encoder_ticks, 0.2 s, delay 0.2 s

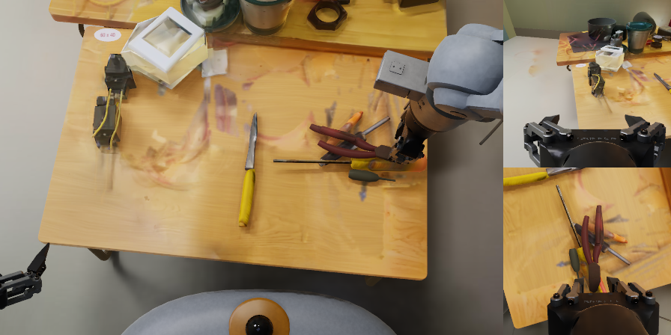R joints 53 55 -124 102 80 -32 -16, 450 -219 75, 7 7 -99, 93 -36 5, 36. L joints 115 -80 -74 -137 -14 33 44, 304 329 153, 79 -21 -57, -27 -96 -3, 102. Camera 98 10 979, 34 -1 -94, -2 -100 0
2646,2676,637,3208,2960,1681,1867,36,3355,1139,1212,493,1894,2427,2548,102

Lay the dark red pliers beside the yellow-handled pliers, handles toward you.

2637,2727,592,3193,3005,1735,1891,37,3355,1139,1212,493,1894,2427,2548,102
